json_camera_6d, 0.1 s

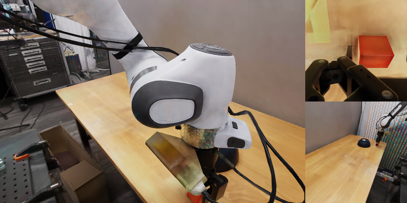R 104 214 480, 3 87 49, -52 -40 75, 70. Camera 443, -6 -89 -46
{"arm": {"position": [0.104, 0.214, 0.480], "rotation": [-0.853, 0.277, -0.442, -0.521, -0.402, 0.753], "gripper": 0.070}}

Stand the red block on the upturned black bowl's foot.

{"arm": {"position": [0.109, 0.219, 0.480], "rotation": [-0.857, 0.283, -0.431, -0.512, -0.367, 0.777], "gripper": 0.031}}
